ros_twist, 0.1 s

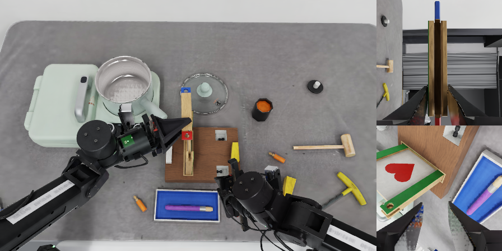R 195 -78 143, 52 44 -73, -74 -21 -64, 26. L 295 6 263, 43 -90 0, 0 0 100, 18. Camera 8 12 849, 44 -2 -90, 1 -100 3

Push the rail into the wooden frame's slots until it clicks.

right_twist: {linear: {x: 0.064, y: -0.002, z: 0.086}, angular: {x: 0.29, y: -0.55, z: 0.34}}
right_gripper: {position: 0.027}
left_twist: {linear: {x: 0.000, y: 0.000, z: 0.000}, angular: {x: 0.00, y: 0.00, z: 0.00}}
left_gripper: {position: 0.000}
